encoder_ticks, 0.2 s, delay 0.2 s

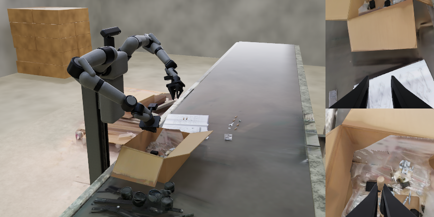R joints -42 89 -61 -116 20 -10 -48, 347 -226 156, 7 60 -80, 99 4 12, 6. L joints -50 86 -66 -132 20 -4 -33, 358 95 239, 21 -72 -66, -93 6 -36, 28. Camera 903 -1660 839, -32 89 -34, 94 34 0
1574,3057,1358,731,2271,1933,1501,6,1478,3023,1302,547,2275,2001,1677,28

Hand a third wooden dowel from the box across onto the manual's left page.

1610,3028,1359,727,2295,1802,1589,0,1482,2999,1297,510,2266,1962,1733,30
